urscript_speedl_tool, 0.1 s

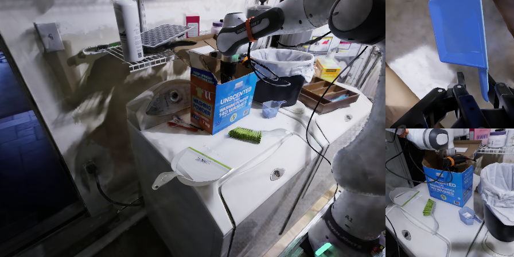R 162 440 898, 0 100 0, 16 0 -99, 29. Camera 570, 1 58 81, 100 -1 0

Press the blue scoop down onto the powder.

speedl(in_tool([0.003, -0.001, -0.001, 0.00, 0.00, 0.00]), a=5)
rq_move(174)
